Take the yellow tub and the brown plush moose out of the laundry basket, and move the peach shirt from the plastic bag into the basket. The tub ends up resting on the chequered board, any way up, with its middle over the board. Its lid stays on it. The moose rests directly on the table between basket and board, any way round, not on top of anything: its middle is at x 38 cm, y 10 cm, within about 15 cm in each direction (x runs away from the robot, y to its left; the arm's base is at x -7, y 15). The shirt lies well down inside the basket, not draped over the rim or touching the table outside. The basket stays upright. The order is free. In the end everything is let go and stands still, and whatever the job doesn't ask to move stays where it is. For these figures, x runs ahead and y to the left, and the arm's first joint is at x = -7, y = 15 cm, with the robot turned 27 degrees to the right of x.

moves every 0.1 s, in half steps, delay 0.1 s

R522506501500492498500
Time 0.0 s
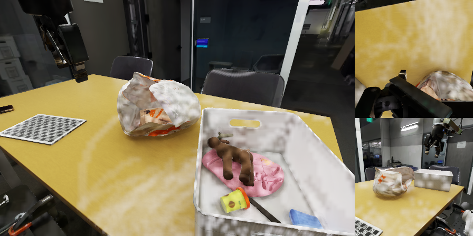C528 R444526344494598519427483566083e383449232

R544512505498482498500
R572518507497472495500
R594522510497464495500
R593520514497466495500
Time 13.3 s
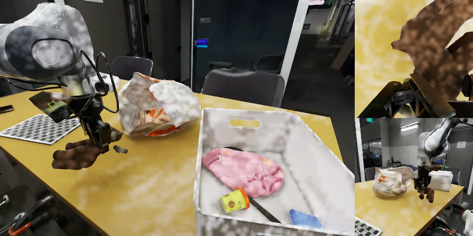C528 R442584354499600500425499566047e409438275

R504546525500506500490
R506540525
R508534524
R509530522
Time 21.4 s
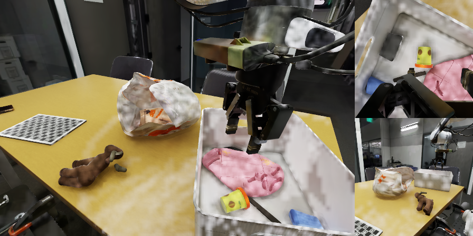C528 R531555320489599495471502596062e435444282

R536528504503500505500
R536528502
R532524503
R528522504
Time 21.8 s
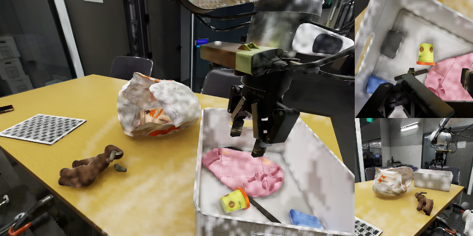C528 R533556320489599495472501596062e437445283

R523520506
R519518507
R517518507
R517516507
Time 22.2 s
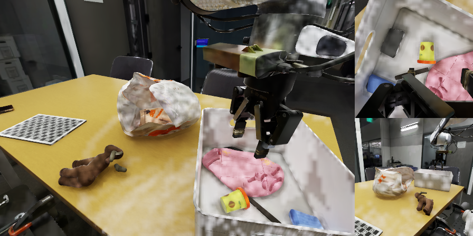C528 R534557320488599496472501596062e438446284

R517516505
R514512502
R508506501
hold
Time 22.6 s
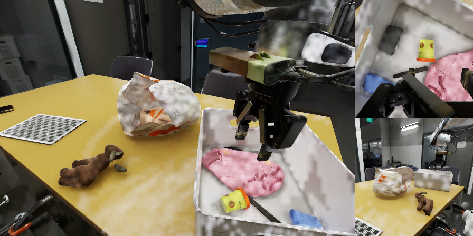C528 R537559321487599496471500596062e440447286

hold
R496496499
R496496499
R494498499
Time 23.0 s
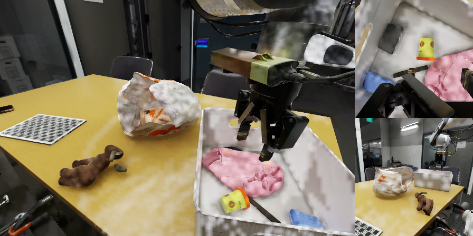C528 R537559321487599496471500596062e441448286

R494498499
R494498499
R494498499
R494498499
R494498499
R492520497502502498500
R490544496
R491572495505502497500
R493592495507502495500
R497594495505500495500
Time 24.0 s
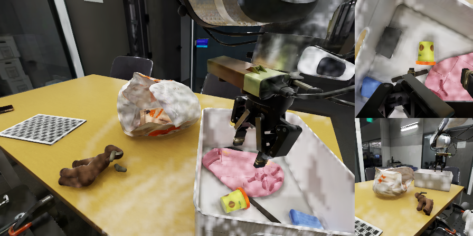C528 R534565320487599498472498596062e441448286

R501602494505500493500
R503604496505500493500
R504590499505500493500
R504588501505500495500
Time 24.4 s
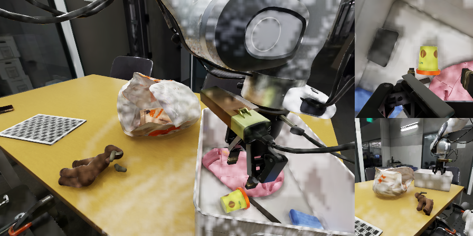C528 R533579319489599501473496596062e444450288

R506584503
R508564503
R508562503
R509558505
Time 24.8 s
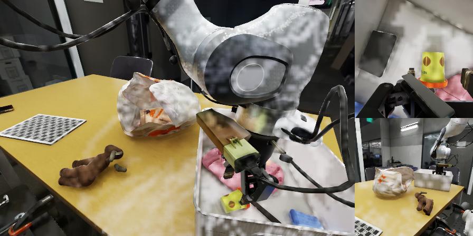C528 R532588319489599502473496596062e447452290

R509556507
R507552505
R507546505
R509542505
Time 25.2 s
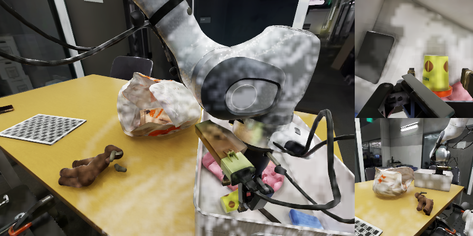C528 R531594319489599502473496596062e449455292

R509536505
R509536505
R509534505
R507536505
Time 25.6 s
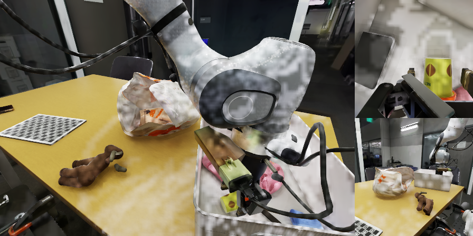C528 R531597319489599502473496596062e451456293

R509530505
R509524505
R509520505
R509516505500498498460
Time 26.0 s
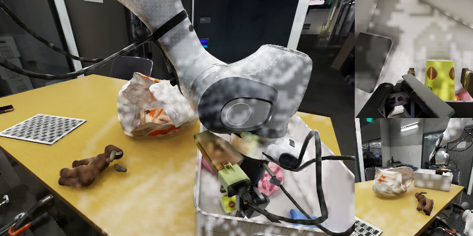C528 R531599319489599501473496596062e452457294

R509514505500498498460
R509514505500498498460
R508510503500498498460
R508506501500498498460
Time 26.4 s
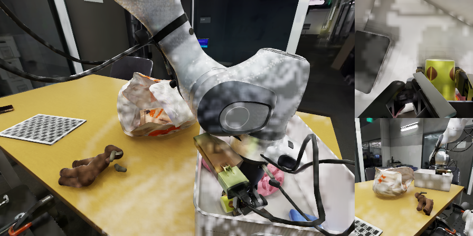C528 R531600319490599502473495596040e452457294

R506506501500500500461
R504506501500500500461
R504506501500500500461
R502506500
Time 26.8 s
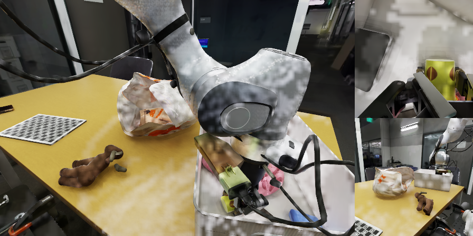C528 R532600320490600502472495596040e452457294

R502506500
R500506500
R500506500
R500506500
R500506500
R500506500
R500506500
R500506500
R500506500
R500506500
R500504500
R500504500
R500504500
R500504500
R500504500
R500504500
R502478498
R504450499
R509404497
R507362495
R504326488
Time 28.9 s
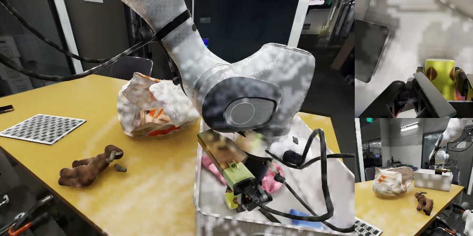C528 R535595321491600503471494596040e451456292

R494352485
R488348484
R484348483495504503490
R486336484493504503490
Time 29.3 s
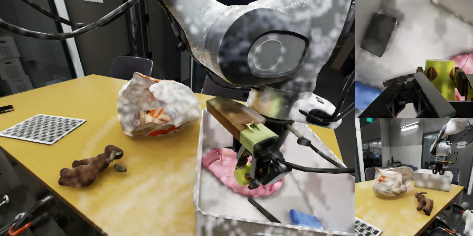C528 R538575321491600504470493595040e444450287

R468328495493506503490
R451328505494506501490
R423364516494508501490
R405400524494508501490
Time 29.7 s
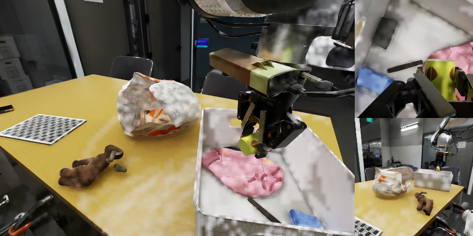C528 R536554323491600504471493595040e437445283

R392430528493510503490
R409458512495508503490
R405470512496508501490
R401474511494508501490
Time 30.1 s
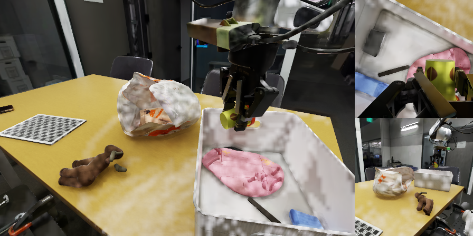C528 R527548330490599504472493596040e430442280

R390474517494510501490
R407474512496508499490
R405474514496508499490
R405474514496508497490
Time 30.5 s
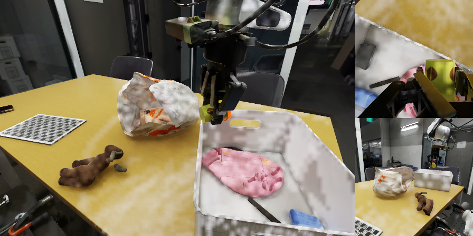C528 R516547336489599504474494596040e425440278

R396476518496510497490
R414476509496508497490
R413478511497508495490
R411478513497508495490
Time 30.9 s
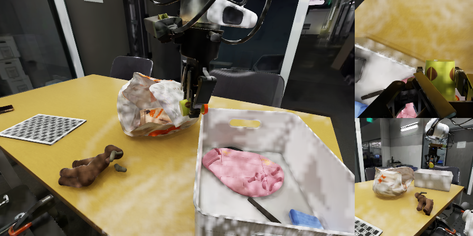C528 R505546342488599503476494597040e420439275

R402478517497510495490
R418480509497508495490
R415478511497508495490
R413480513499508496490
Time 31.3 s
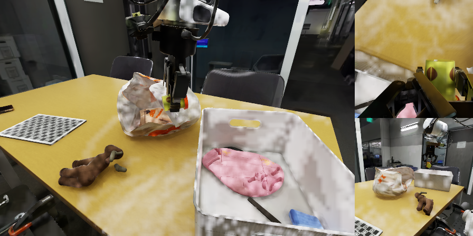C528 R494545348488599503477494597040e416438273

R406480518499510496490
R422480510499508496490
R417480511499510496490
R415482515501510496490
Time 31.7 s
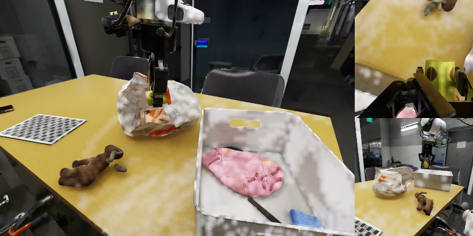C528 R484544353489599502479495598040e412438271

R404482521501510496490
R419484514500510498490
R417484515500510498490
R414484517502510498490
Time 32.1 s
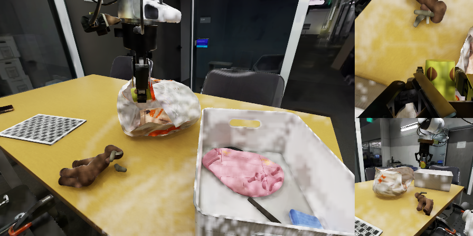C528 R474544359490599502480496598040e409437270

R406486522502512498490
R421486512502510498490
R419488514500510498490
R417488515500510500490
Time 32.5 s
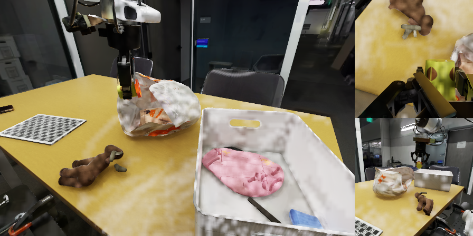C528 R464544365490600502482496598040e407437270

R408490522500512500490
R425490513502510498490
R423492514502510498490
R421494514500512498490
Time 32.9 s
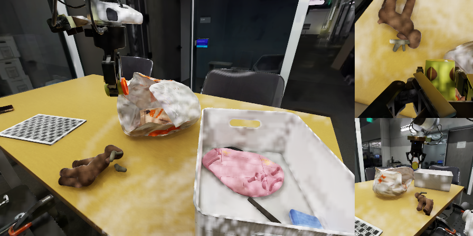C528 R453544371490599503483496598040e406437270

R412494519500512500490
R427494511500510498490
R427496515500510498490
R424500519500510500490
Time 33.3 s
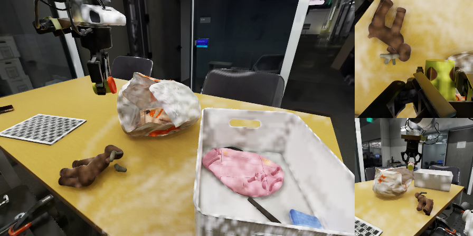C528 R443544376491600503485495599040e405437271

R415504525500512500490
R432504518500510500490
R430506520498510500490
R430506523498510500490
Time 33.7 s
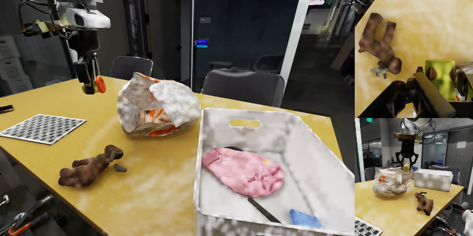C528 R432546381491600504487495599040e404438272

R420506532498512500490
R435502526500510500490
R433504528500510500490
R431506530500510500490
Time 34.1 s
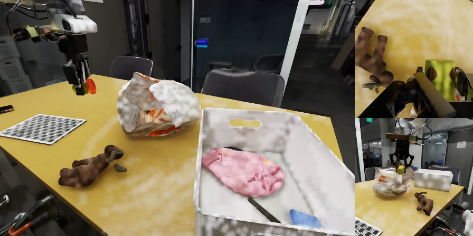C528 R422548386491600504489495599040e404438276

R422508536498512502490
R437504527498510502490
R437506529498510500490
R436508533498510500490
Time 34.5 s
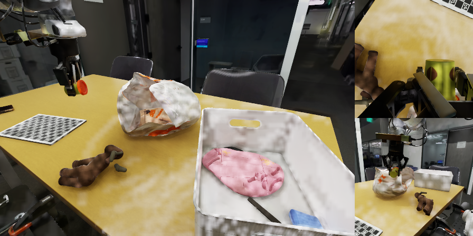C528 R412551392490599505491494599040e405438280

R427512537498510498490
R443508528496508497490
R443510530497508495490
R442512532497508495490
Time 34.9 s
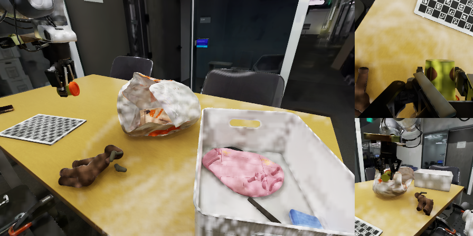C528 R401554397488599505493494600040e406440286

R433514538497510493490
R447510528497508493490
R444512532499508494490
R442512534499508494490
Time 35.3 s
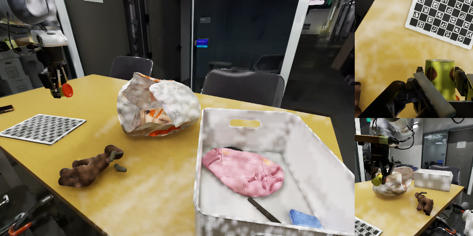C528 R391557403488599505495495600040e408442292

R433516538499508494490
R447510530497508493490
R444514532497508495490
R444516536499508494490
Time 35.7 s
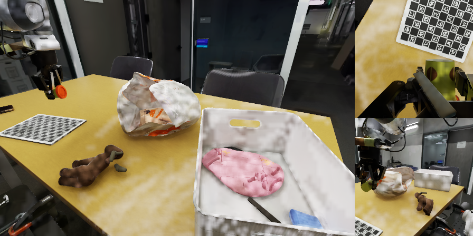C528 R381560408488599505497495600040e408444299

R435518543499510494490
R448514532499508494490
R449524531499508494490
R451534531499508494490
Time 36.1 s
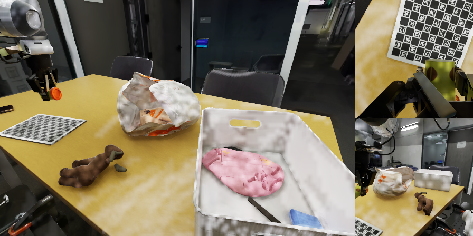C528 R372564414488599505499495600040e409448307

R446544534499508494490
R460534526499506494490
R466546523499506494490
R474556522499506492490
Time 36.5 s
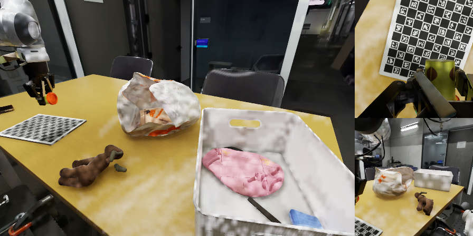C528 R364571418487599504500496600040e408453315

R474568522500506490490
R481554517500504490490
R481558515501504492490
R485560516501504492490
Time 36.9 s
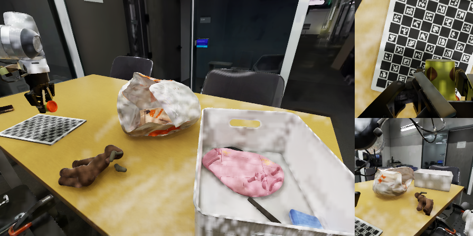C528 R359581420487599504500496600040e407459322

R490560515502504490490
R494546511502504490490
R496540510502504490490
R501532508502504490490
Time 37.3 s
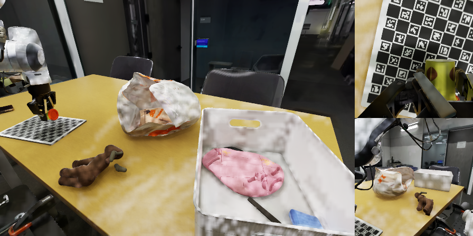C528 R356591421487599504501496600040e406464327

R503526507502504490490
R505518505502504490490
R508514503502504490490
R510510504502502490490
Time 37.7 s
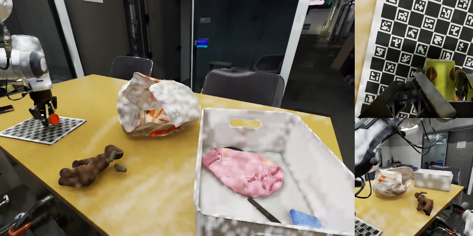C528 R355596422487599503501497600040e406468330

R510508502502502488490
R510508502502502488490
R510508502504504488490
R510508502504504490490
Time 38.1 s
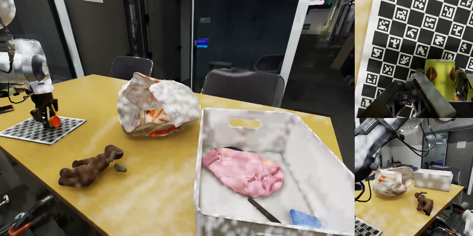C528 R355599422487599503501497600040e405469331

R510504500502504490490
R510504498502502490490
R511504496502502490540
R511504496502502490540
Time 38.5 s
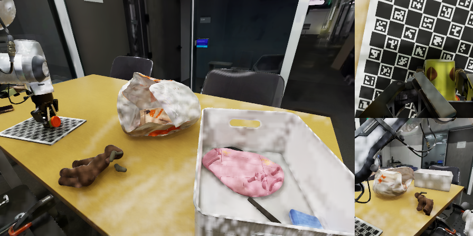C528 R355599423487599504501496600040e405469331

R511504496502502490540
R511500496502502490535
R509494497501502492527
R507490497501502494519
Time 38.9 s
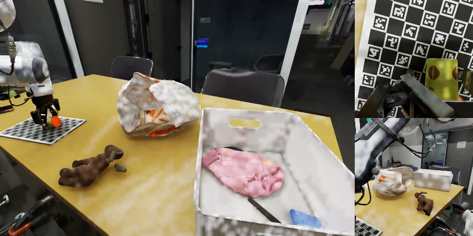C528 R355601422490599504501496600073e404470331

R506488499501502496510
R507488497
R507490495
R505492495
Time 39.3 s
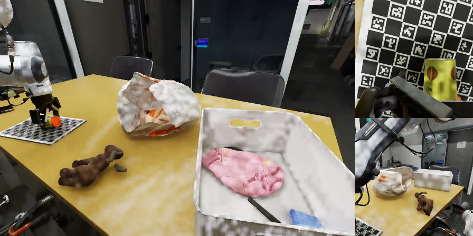C528 R356600423491599506502495600083e403469331

R504496490
R504500488
R502502490
R501502492
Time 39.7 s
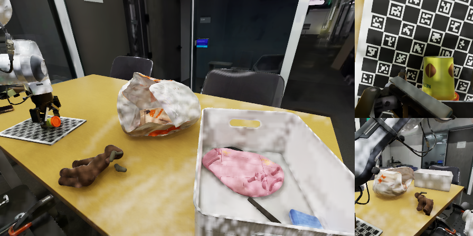C528 R356599423491599505502495600083e403469331

R501500494
hold
hold
hold
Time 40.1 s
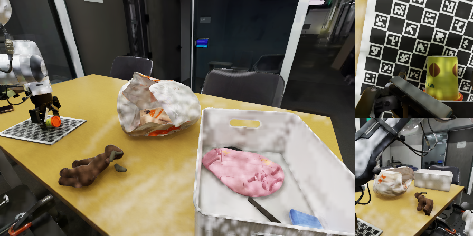C528 R356600422492600505502495600083e403468330

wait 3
R502472500
R504444499
R513400496
R517366493
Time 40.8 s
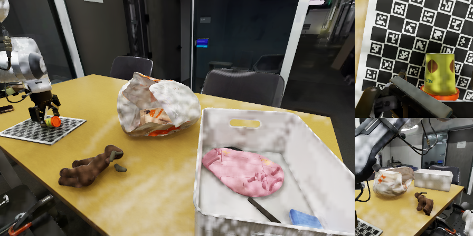C528 R357594423493600505503495600083e403465327

R545356487
R570362482499496506500
R586396483499494508500
R588426483498492510500
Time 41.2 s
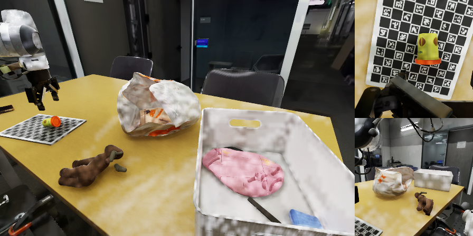C528 R366573423493600506505495600083e406457319

R581448484498492510500
R552470488499492508500
R548468491499492508500
R550464494499492508500
